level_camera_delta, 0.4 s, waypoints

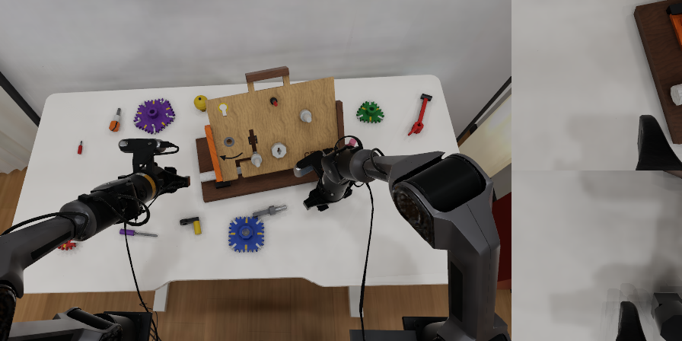R 131 849 297, 0 100 -1, 87 0 49, 40. L -245 705 318, 3 82 57, 100 -1 -4, 30. Camera 873, -5 91 41, 100 6 0

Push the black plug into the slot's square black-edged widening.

R501498499500500500460 L500500500500500500501
